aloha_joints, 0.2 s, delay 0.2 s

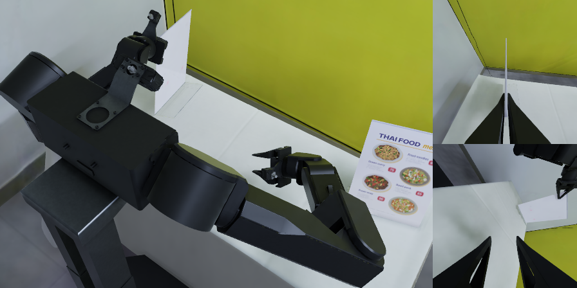R joints -39 44 65 -87 34 25 -51, 374 -110 146, -12 91 -39, 49 39 78, 43. L joints 17 -32 -18 117 13 34 -68, 474 306 299, 85 19 -48, 18 -98 -8, 4. Camera -344 -506 1153, 53 39 -75, 60 -80 0
[0.300, -0.564, -0.319, 2.040, 0.218, 0.602, -1.187, 0.04, -0.685, 0.769, 1.131, -1.517, 0.593, 0.430, -0.898, 0.43]

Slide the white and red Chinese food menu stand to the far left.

[0.426, -0.414, -0.409, 1.840, -0.183, 0.737, -1.364, 0.00, -0.686, 0.769, 1.131, -1.517, 0.593, 0.430, -0.899, 0.43]
